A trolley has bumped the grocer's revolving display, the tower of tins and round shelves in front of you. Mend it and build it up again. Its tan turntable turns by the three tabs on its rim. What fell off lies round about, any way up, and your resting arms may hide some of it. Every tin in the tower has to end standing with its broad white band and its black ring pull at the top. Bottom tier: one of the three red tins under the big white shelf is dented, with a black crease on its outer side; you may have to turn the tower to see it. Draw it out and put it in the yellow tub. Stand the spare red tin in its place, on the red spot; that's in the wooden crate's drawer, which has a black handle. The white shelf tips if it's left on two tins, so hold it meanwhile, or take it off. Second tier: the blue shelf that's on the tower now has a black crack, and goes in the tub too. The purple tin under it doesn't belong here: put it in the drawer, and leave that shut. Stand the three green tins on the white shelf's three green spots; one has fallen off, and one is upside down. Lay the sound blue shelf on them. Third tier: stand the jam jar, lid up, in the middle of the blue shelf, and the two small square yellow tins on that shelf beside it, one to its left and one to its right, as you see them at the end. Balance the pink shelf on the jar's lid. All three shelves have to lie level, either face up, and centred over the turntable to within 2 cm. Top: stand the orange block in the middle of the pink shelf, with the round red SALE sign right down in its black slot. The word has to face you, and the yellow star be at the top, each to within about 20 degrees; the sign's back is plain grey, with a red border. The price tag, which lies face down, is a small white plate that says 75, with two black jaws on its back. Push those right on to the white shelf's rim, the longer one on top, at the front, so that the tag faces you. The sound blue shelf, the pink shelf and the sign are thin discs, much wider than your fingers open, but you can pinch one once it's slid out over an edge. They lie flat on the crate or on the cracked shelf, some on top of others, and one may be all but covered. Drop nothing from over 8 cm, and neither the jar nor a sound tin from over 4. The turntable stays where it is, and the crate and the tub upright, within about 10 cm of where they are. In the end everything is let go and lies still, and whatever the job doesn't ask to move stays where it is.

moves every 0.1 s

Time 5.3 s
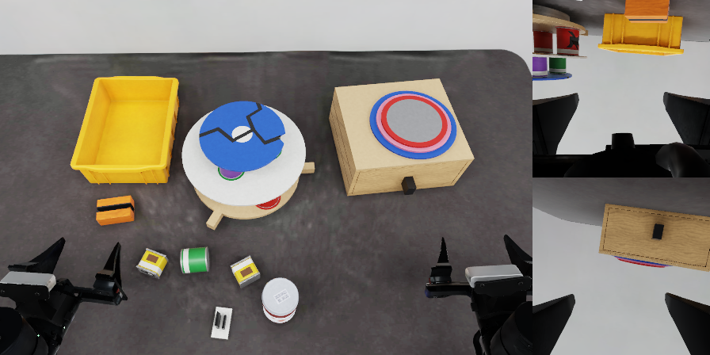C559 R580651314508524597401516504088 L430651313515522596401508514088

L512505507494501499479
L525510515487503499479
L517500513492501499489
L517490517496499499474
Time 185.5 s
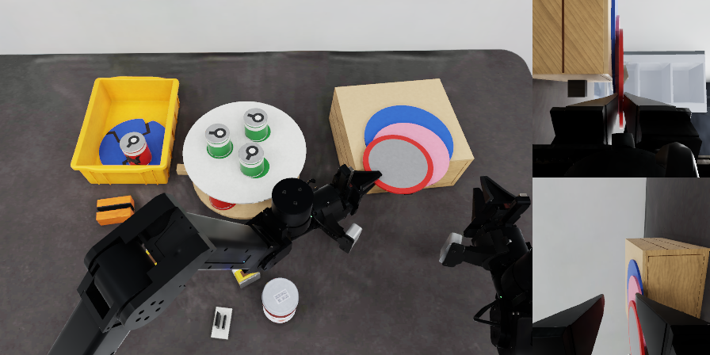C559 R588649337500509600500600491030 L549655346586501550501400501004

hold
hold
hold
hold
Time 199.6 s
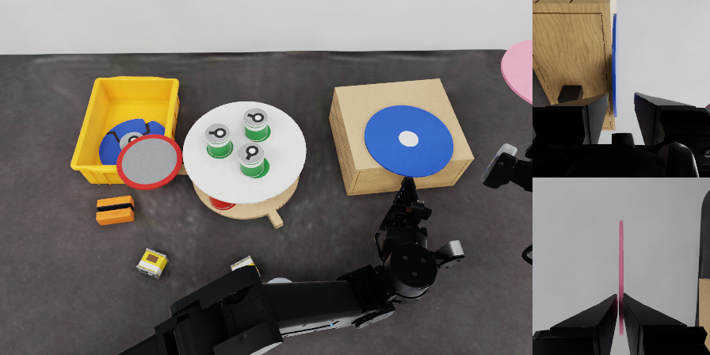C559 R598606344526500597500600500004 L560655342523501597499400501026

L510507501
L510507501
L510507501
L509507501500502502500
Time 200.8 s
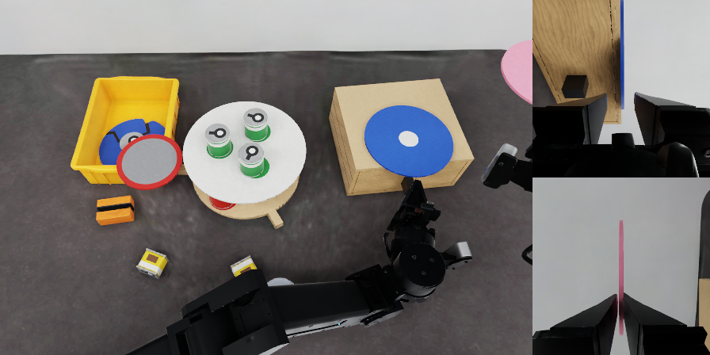C559 R598606344526500597500600500004 L564658342525501597501400501026

hold
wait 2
L501500505
L503500511
L501500509
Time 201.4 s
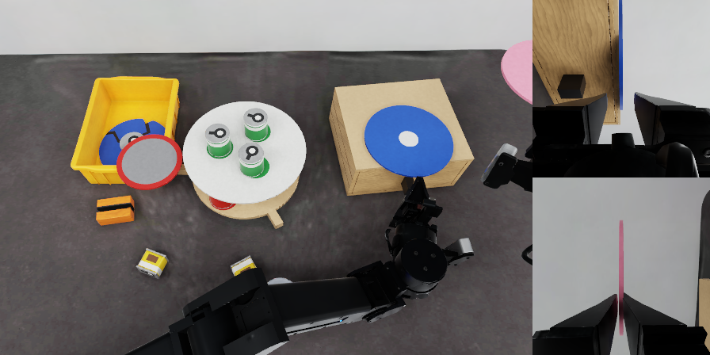C559 R598606344526500597500600500004 L565657344525501597501400501026

L500501509
L502500508
L503500508
L501500506
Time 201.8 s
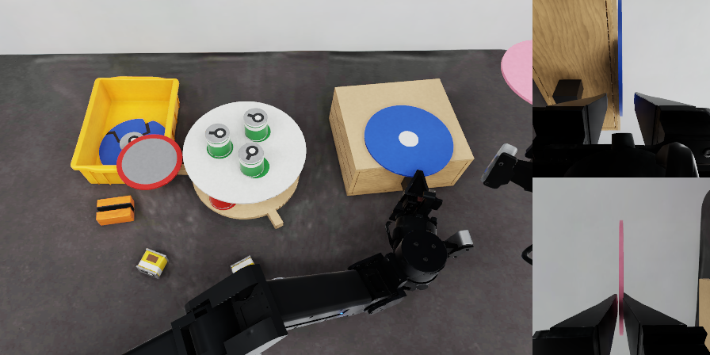C559 R598606344526500597500600500004 L566657347525501597501400501026

L501501506
L502501506
L502501507
L501500507
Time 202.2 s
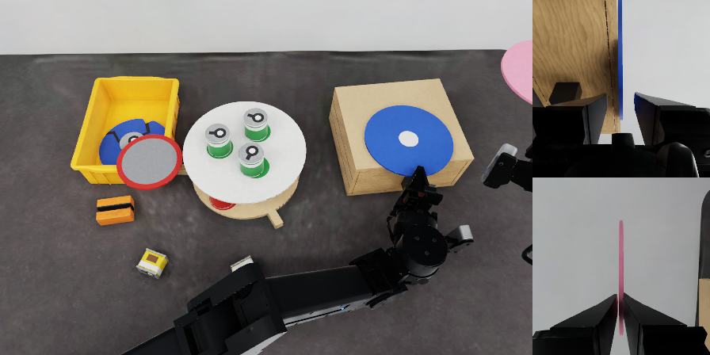C559 R598606344526500597500600500004 L566657350525501597501400501026

L500500505500500500474
L500501502500500500474
L500501500500501500488
hold
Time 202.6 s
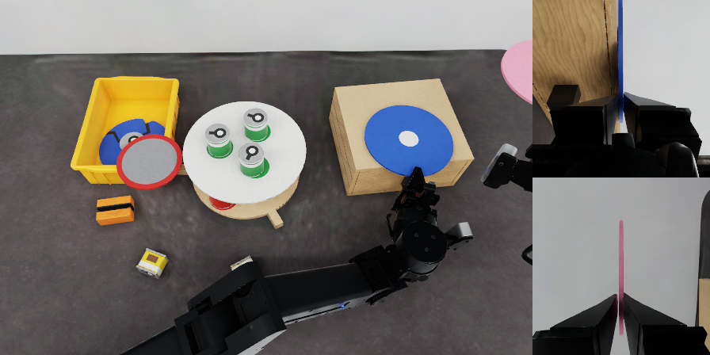C559 R598606344526500597500600500004 L566657351525501597501400501004

hold
hold
hold
hold
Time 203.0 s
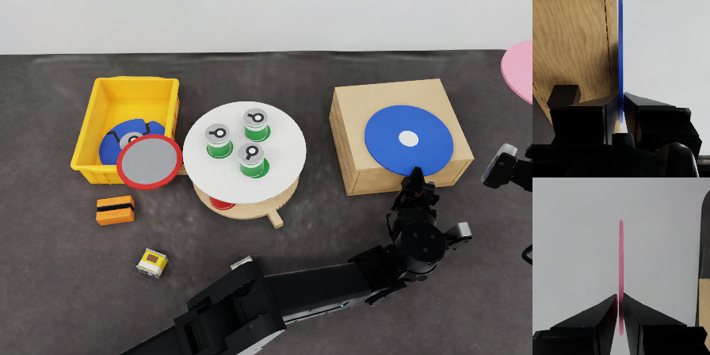C559 R598606344526500597500600500004 L566657351526501597501400501004

hold
hold
L499490499
L497480498
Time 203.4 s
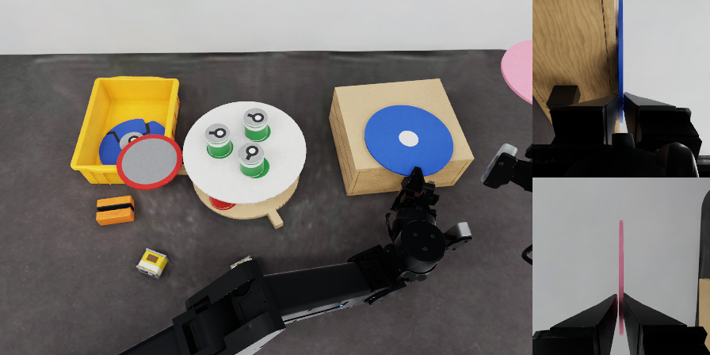C559 R598606344526500597500600500004 L566657350526501597501400501004

L485476494
L474474489501501497497
L481477493502500495497
L480479493503500495497
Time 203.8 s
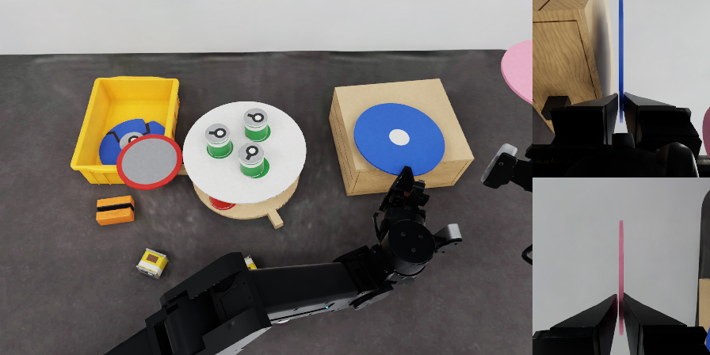C559 R598606344526500597500600500004 L559652347528503596504400502004

L472482490502501496497
L467480489502501496497
L467475490502501494497
L466477491502502494497
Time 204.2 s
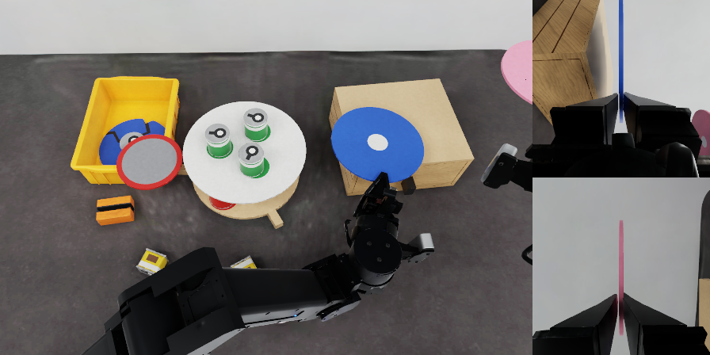C559 R598606344526500597500600500004 L546648342530504595505400502004

L466481491502502495497
L465482494502502495497
L464482496502503495497
L465482498502503495497
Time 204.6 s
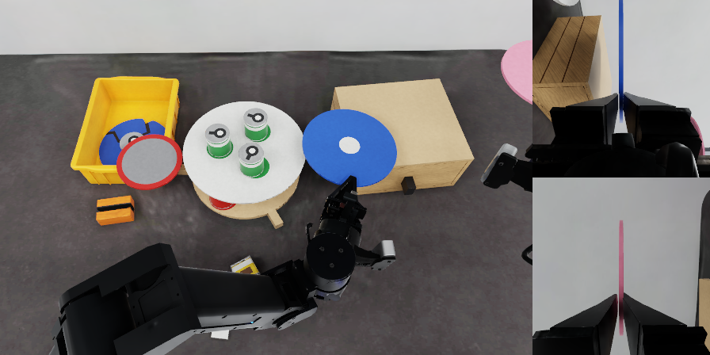C559 R598606344526500597500600500004 L534646339534504594506400502004

L465483501502504495497
L464484502503505495497
L465485503503504495497
L465485504502505495497
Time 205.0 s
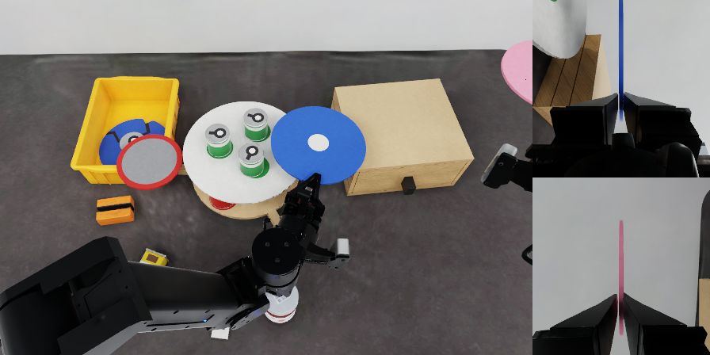C559 R598606344526500597500600500004 L520644339539504592505400502004

L465485505502506495497
L465486506503506495497
L466487507503506496497
L466487507503506496497
